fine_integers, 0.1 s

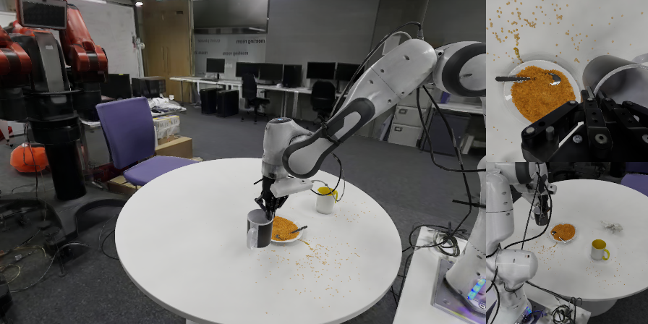R 577 201 137, 1 -1 -100, 40 92 -1, 5. Camera 176 876 659, 57 -73 -38, -78 -63 3
57748,20149,13716,6332,30606,-133,548

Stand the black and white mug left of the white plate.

58333,21244,11129,7956,30410,-14,3
